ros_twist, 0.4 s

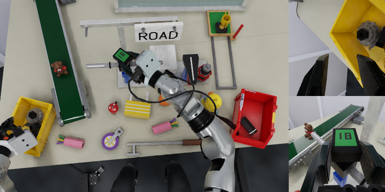R 433 64 200, 62 77 -13, 78 -63 -1, 34. L 262 394 124, 80 6 -60, -57 -24 -78, 36. Camera 138 14 821, 28 0 -96, -2 -100 0

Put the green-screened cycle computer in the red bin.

right_twist: {linear: {x: -0.038, y: -0.087, z: 0.016}, angular: {x: 0.23, y: 0.03, z: 0.15}}
right_gripper: {position: 0.023}
left_twist: {linear: {x: 0.000, y: 0.000, z: 0.000}, angular: {x: 0.00, y: 0.00, z: 0.00}}
left_gripper: {position: 0.037}
